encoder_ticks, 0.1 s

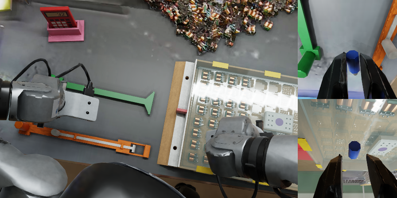R joints -104 -34 116 -26 30 79 41, 255 -167 70, 21 -50 -84, 91 42 -2, 30. L joints -48 99 -67 -51 -39 74 -24, 124 262 43, -4 17 -99, -94 -35 -2, 15. Camera 100 17 724, 20 11 -97, 47 -88 0
862,1666,3363,1749,2392,2943,2511,30,1506,3171,1290,1466,1605,2894,1771,15

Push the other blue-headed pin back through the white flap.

891,1686,3358,1777,2392,2949,2499,30,1542,3318,1268,1528,1613,2589,1723,0
